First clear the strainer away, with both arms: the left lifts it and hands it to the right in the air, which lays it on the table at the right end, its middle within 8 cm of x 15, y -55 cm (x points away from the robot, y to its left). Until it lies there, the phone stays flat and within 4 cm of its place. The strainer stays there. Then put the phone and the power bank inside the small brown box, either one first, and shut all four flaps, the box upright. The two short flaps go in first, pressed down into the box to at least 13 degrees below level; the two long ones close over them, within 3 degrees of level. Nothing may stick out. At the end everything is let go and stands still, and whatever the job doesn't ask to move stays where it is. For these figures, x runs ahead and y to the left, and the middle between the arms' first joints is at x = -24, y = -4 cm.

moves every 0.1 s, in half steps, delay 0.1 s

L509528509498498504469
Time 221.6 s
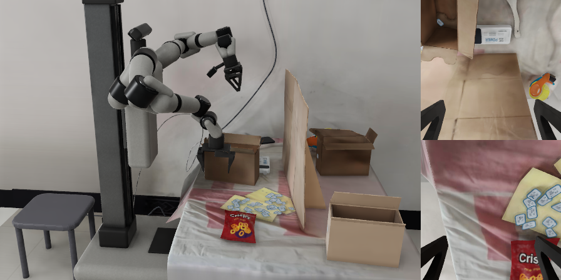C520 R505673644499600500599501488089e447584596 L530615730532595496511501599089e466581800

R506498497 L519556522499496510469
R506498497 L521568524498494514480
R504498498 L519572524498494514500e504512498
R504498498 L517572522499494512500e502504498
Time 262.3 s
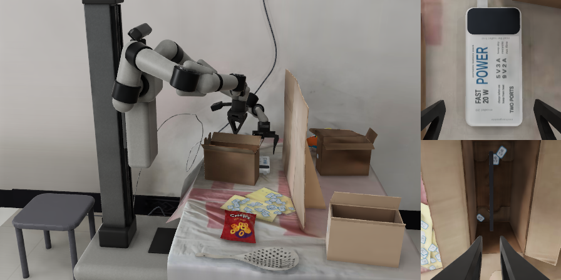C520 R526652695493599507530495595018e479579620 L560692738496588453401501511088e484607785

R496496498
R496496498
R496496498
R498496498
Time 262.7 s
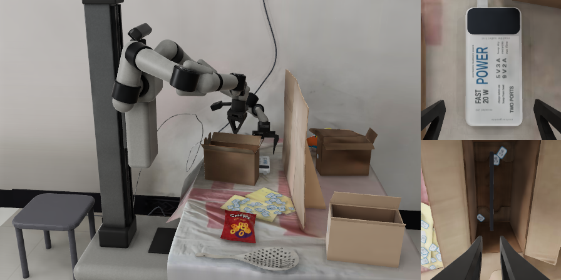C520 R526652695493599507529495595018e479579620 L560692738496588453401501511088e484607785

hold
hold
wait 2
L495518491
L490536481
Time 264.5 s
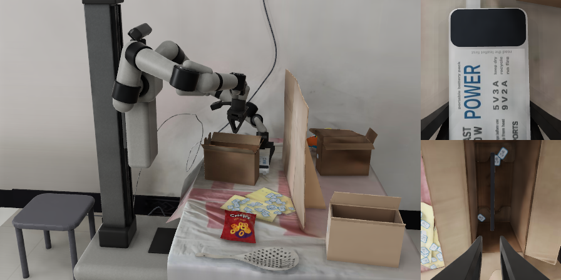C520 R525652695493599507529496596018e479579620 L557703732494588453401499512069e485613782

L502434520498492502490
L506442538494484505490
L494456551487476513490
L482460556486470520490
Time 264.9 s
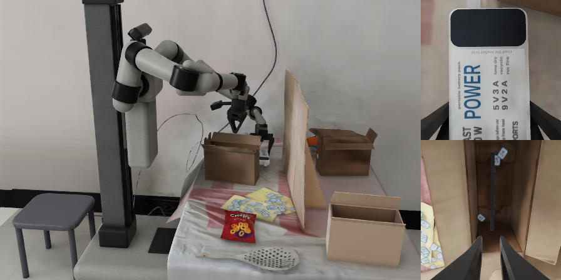C520 R525652695493599507529496596018e479579620 L556694738495586450400496503069e483607786

L484452554488468521490
L487430526484472518490
L491414507482472516490
R502482498515504494526 L489406493482474516490
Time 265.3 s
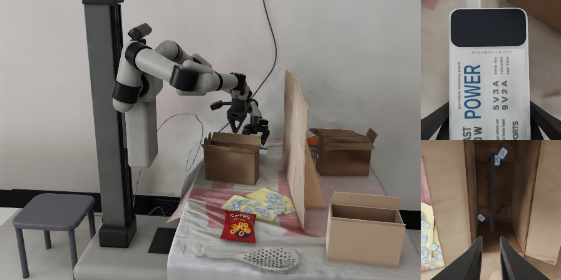C520 R525652695493599507529496596018e478578619 L551687747493581442404479482069e477600792

R501466494529506487526e458476462 L485408490482474516490
R505456487536510482516e442472450 L478418482484472518490
R506454483534512480500 L475422475484472518490
R500454484534510480500 L471430459482474518490
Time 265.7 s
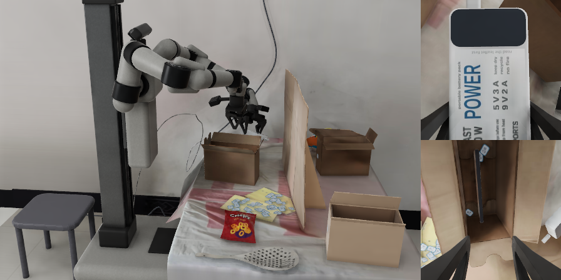C520 R526644694502597526531475592043e471575613 L546672745495573431413463468069e473591795

R500456482532510480500 L468434449482474518490
R502454482532510482500 L466446443484476518490
R498458484530510483500 L465452439486478516490
R500472486521508488500 L477464456489484511490
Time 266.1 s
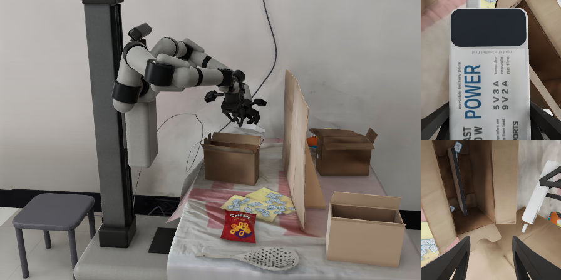C520 R525634692516587546532451581043e459571605 L539662735498564424426448457069e468585797

R501490492509504495500 L475464456489484511490
R504500498 L472462449487480513490
R504502500 L470464449487484511490
R504500500 L474466451487484511490
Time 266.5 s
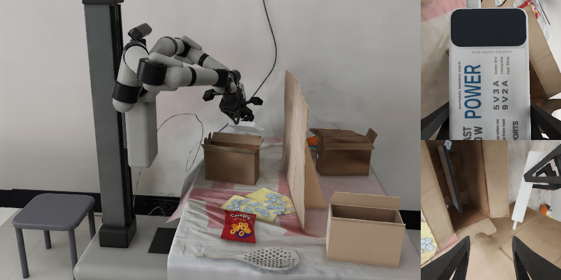C520 R524632690520584551533445577043e455570603 L533657726503560420438438452069e465582798

R504500502 L470464445486480516490
L474466451487484513490
L476468448487486511490
L479472452489482511490
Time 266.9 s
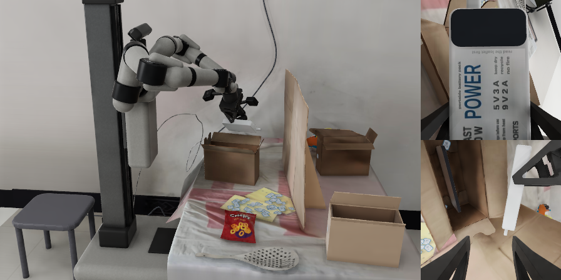C520 R524632691520583551532445577043e455570603 L527653717506554416450429450069e464580798

L472472449487484511490
L484478468491492507490
L493480477492492505490
L493480477492490505490
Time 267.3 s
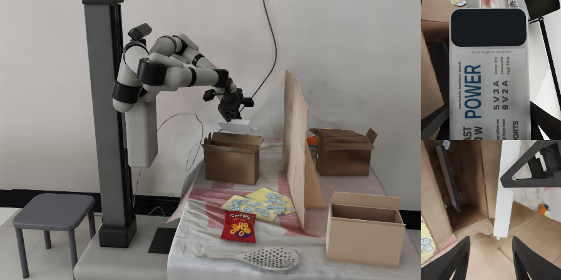C520 R524632691520583551532445577043e455570603 L523651710510550414460423450069e462580798

L487480469492492505490
L489480473492494505490
L494482479494494505490
L496484482494496503490
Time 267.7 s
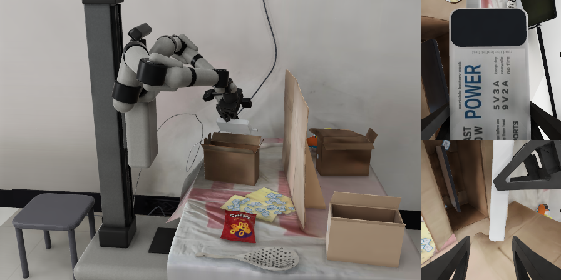C520 R524632691520583552532445577043e455571603 L521649707512549414466420450069e462580798

L496484482494498503490
L496484482494496503490
L494484483494496503490
L494484483494496501490
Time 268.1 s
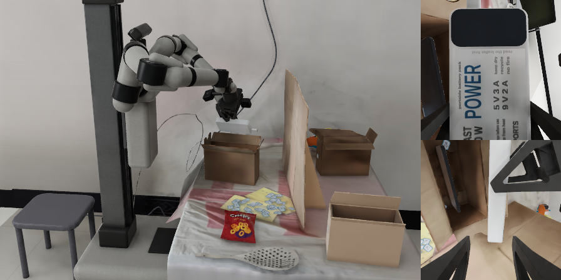C520 R524632691520583552532445577043e455571603 L520649705513549414470419450069e462580798

L498486486
L499486490
L499488492
L499488492
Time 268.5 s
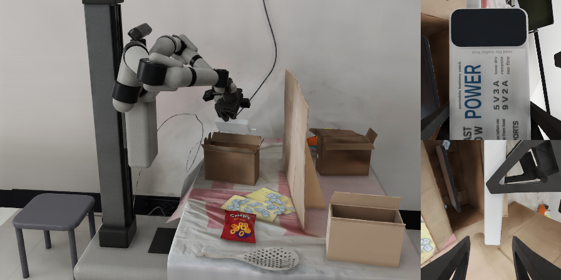C520 R524632691520583552532445577043e455571603 L519648704514548413470419450069e462580798

L499488492
L499488492
L502492496
L502494498
hold
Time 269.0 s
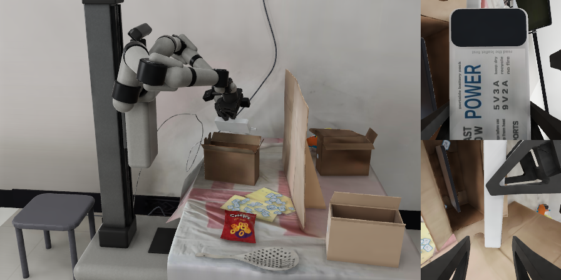C520 R524632691520583552532445577043e455571603 L519647703514547413470418451069e462579798

hold
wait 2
R505516511
R510530521500502500500
R509534527
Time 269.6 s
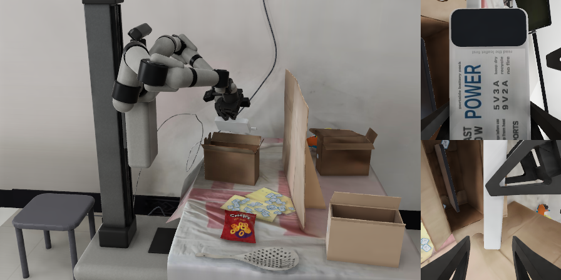C520 R526633692521583552531444577043e456571603 L519647703514547413470418451069e462579798

R504528522
R502524516
R501522510
R501520508
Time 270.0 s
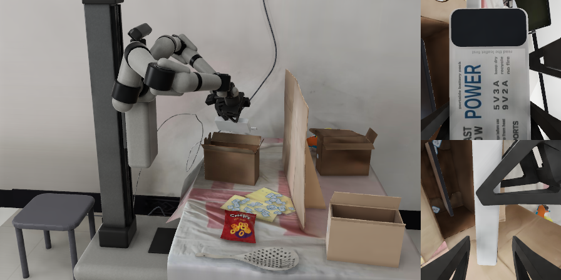C520 R527637696522583552531444577043e460575605 L519647703514547413470418451069e462579798

R501518506
R501514506
R500512504
R500512504
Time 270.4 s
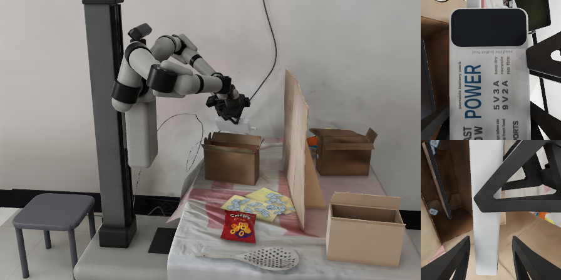C520 R528639698521583552531444577043e462576605 L519647703514547413470418451069e462579798

R500514504
R498512504
R498510500500502502460
R498506498500502502460
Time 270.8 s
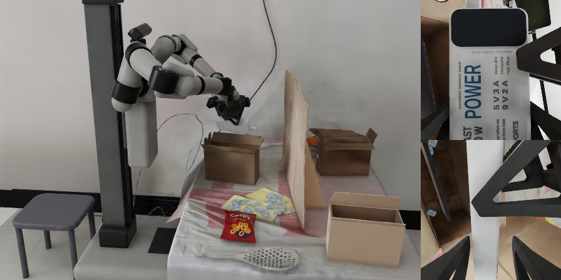C520 R528641699521583552532444577036e463577606 L519647703515546413470418451069e461579798

R498504500500500502470
R496502500500500500477 L496502498
R496504500500500502477 L496502498
R498502500500500500477 L496502498
L496502498
L496502498
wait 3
L500500498500500502514
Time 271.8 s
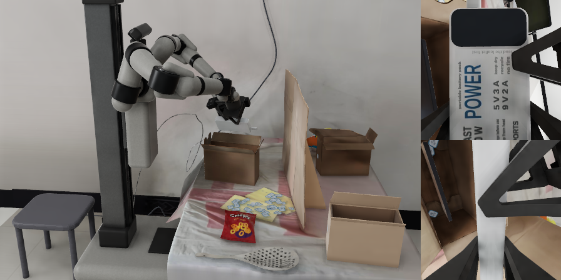C520 R528641698521583552532444576024e463577606 L520647704515547413471418451069e461579798

L500500498500500502514
L500500498500500500513
R500496502 L503502506
L503504506
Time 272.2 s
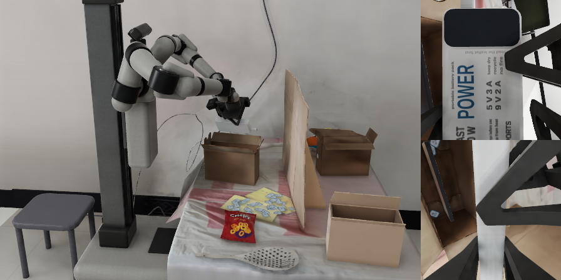C520 R528642698521583551533444576024e463578606 L519646702514546412471417452081e461579798

L503502506
L502502504
L499488530
L494474557
L494466573
L497480549
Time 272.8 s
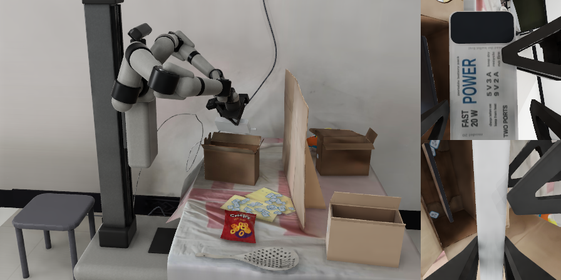C520 R528642698521583552533444576024e464578606 L518643709514545412471417452081e457575799

R498506500487496508490 L506492538505508493500
R496510504473492515490 L514494537507516487500
R497510510470488517490 L525500542508518483500
R496504517472486515490 L528502535508520483500
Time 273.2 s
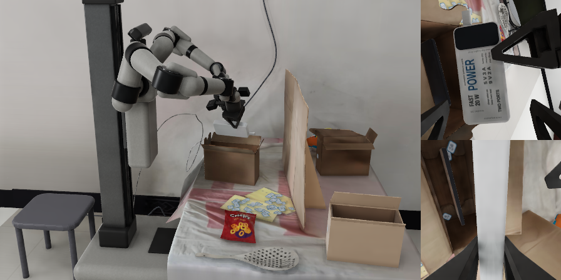C520 R526646698513590542535456583024e467578609 L520639716511547412461421453081e454571799

R498522516470486517490 L527506525508520483500
R500540516470486517490 L528506519508520483500
R502556520479490512490 L524510513506518485460
R496568521489494509490 L523510511507516487460
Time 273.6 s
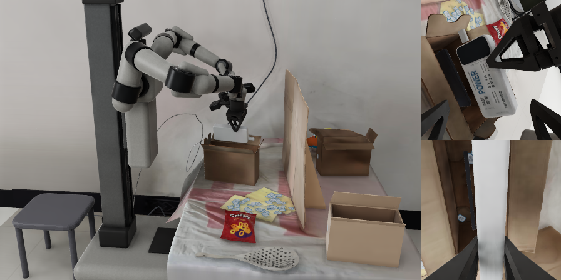C520 R527651700500597524531477592024e476580616 L525639721505550414445430456075e457572799

R500568514491496505490 L519512508505514489468
R501570510494498503490 L519514504505514489488
R501572512 L521516504505514489500
R505564511 L520514502505514489500
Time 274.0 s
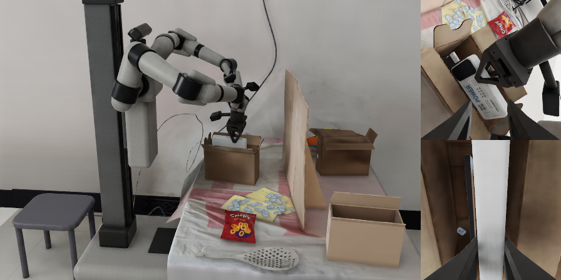C520 R526666702496598518529484594024e481587621 L530640722500553415434437460035e460574798

R503566512 L522516500507514487500
R501570510 L524518497507518487500
R501552508 L518516496505514489500
R501548506 L521518494505514489500
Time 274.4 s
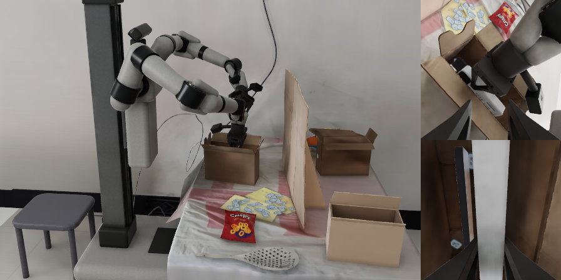C520 R526679703496598518529484594024e484595624 L534642721496557418424445466035e465578797

R502554504 L523520493506518485500
R500546504 L529520491506522483500
R496530500 L525520489506522483500
R496512504500498502514 L525520489508522483500
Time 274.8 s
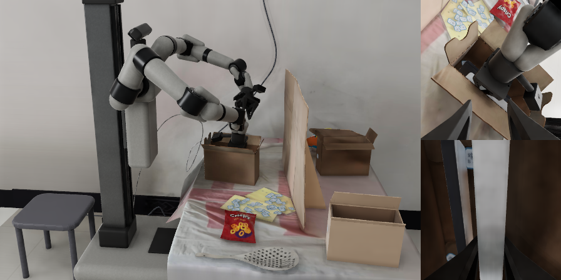C520 R527688703496598518530484594024e484600626 L538644720491561421415455474035e470582796

R503500506500500500511 L523520487508524483500
R502468504500500500510 L523518489506522483500
R499440492 L521516490504518485500
R501436490 L515514494505514489500
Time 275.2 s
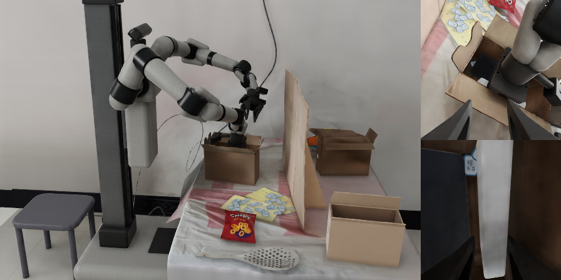C520 R526685705495598519528483594033e484599626 L543647717487566426406467487035e475585793

R502438482 L513514494505514489500
R494436483 L515512492505516487500
R492438487 L515512492505514487500
R495434489 L513510492505514489500
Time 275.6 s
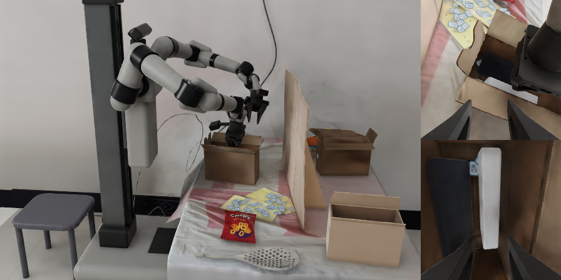C520 R525673703495598520528483594033e482591622 L546648716486570430403476496035e477588792

R483434492 L511512493507514489500
R477430496 L513512490507514489500
R466446506504502496473 L513508487505516487500
R447466516509502491473 L513510487505518487500
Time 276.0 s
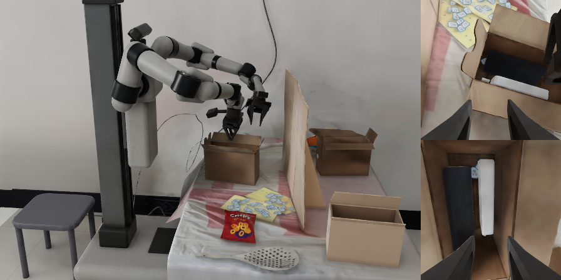C520 R521659704496598520528482594027e479584619 L548650713484574434402483505035e480590790

R440476523513502490485 L511510487505516489500
R438492523511502491500e475498477 L510510485505514489500
R444496524513504489506e480502480 L508508483505516489500
R441502527513502490505 L506508485505516489500
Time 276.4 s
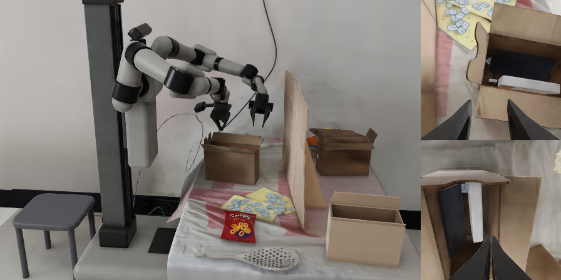C520 R510654709504596529528471592001e474580615 L550651710483577439402491516035e483591787

R459506515508502497505 L505508491503510494500
R473502513506502495505 L505508493503506494500
R473504511506502495505 L506510495506506495500
R463504514506500497500 L503508494504508496500
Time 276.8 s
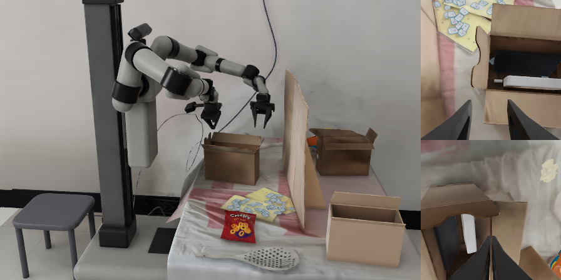C520 R502654713508593535527465589002e472580613 L551651708484579441403497523035e485592786

R475502511506502495500e499484506 L501508494502508496500
R483502506e499480508 L502510500504504498500
R487500506502500496500 L502510502504502498500
R489496509 L500510500
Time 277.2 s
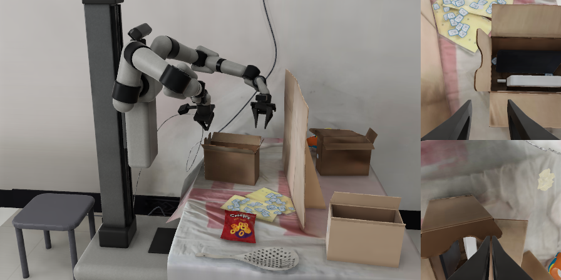C520 R496655715510592537528461588002e472579614 L552651706484581443404499527035e486592785

R491500507 L500510500502502500500
R489502505502500498500 L500510498502504498500
R491502505e499478510 L500508500
R489500505e499474512 L500508502
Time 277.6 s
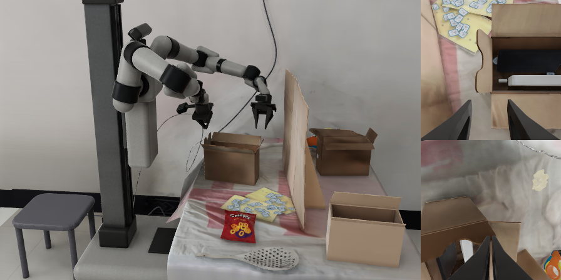C520 R495655717511591539527459587002e472578614 L552651706484581444404501528035e486593784

R494500503500500498500 L500510502
L500510502
R498504496 L500506502
hold
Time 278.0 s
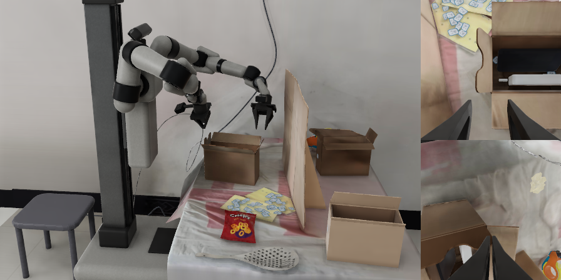C520 R493654717512591540527458587002e472575616 L552652706484581444404501529035e486593784

hold
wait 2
L497508470
L495512440
L492514424
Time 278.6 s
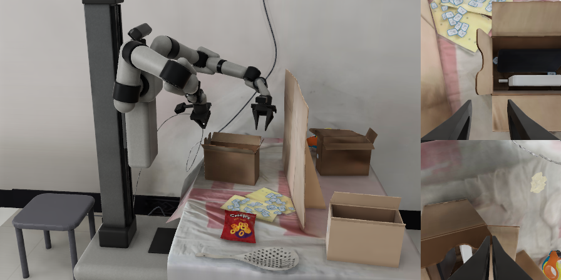C520 R493655717512591540527459587002e472575616 L551653703483582445404500529035e487594783

L496516426
Re499480510 L498524432
Re499476512 L496524446
R502524502 L491536459
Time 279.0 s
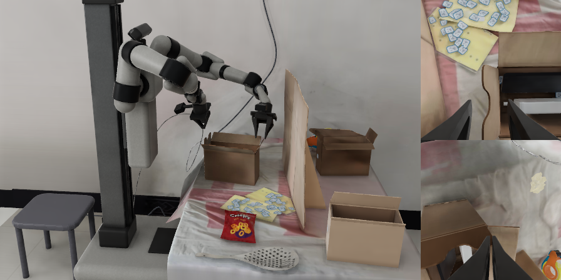C520 R493654717512591540527458587002e472574616 L550657689482581445405500530035e492598776

R504548504 L489556471
R516550498 L471546493
R528534495 L453518509
R539522490 L448498518
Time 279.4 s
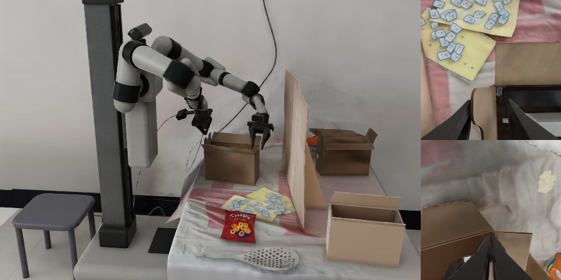C520 R496662716512591539527459587002e474576618 L545666685482582445405499530035e493602775

R541514489 L452496521
R539516492 L456514519
R530520495 L464522516
R516518498 L477518511
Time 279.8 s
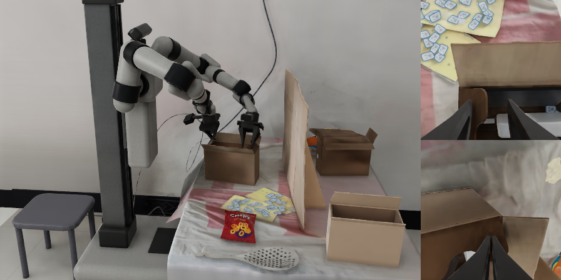C520 R503666714512592538528460587002e475579618 L536666688483582445405501530035e488600780

R510516501 L483520508
R508518501 L490518503
R508520501 L490520501
R504512502 L494514501
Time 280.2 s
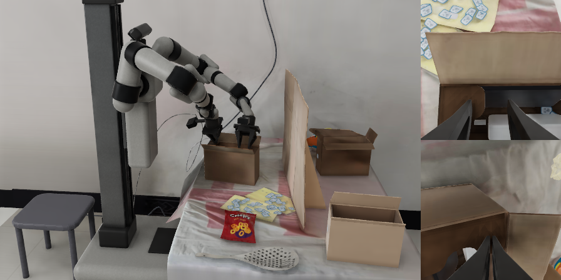C520 R506669713513591539527459587002e477581619 L533670689483582445404500529035e487601782

R500508502 L498510500
R500508502 L500508500
R500510502 L498510500
R500512500 L498510500
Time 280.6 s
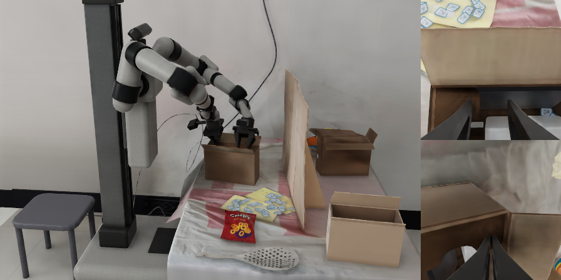C520 R507671714513591539527459587002e477582619 L532672689483582445405500530035e487602782

R498514500 L498512500e496516502
R498514500 L500512500e496516502
R498508500 L498512502
R498506500 L500510502
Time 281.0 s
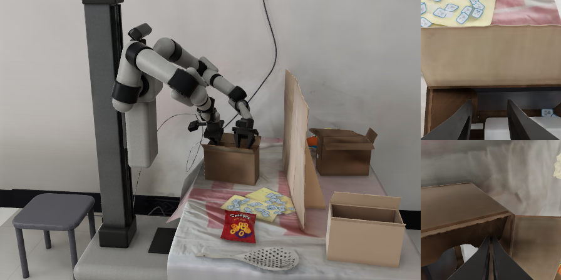C520 R507672714513591539527459587002e477583619 L532673689483581444405500530035e486603783

R498506500 L500510502
R498506498 L500510502
R498506498 L500510502
R498506500 L500510502
R498506498 L500510502
R498506498 L500510502
R496466480508498499500 L502468522496498500500
R494424460516498498500 L505426542490498503500
R493426438518502496500 L515430565488498503500
R496450432517504494500 L528454571490498499500
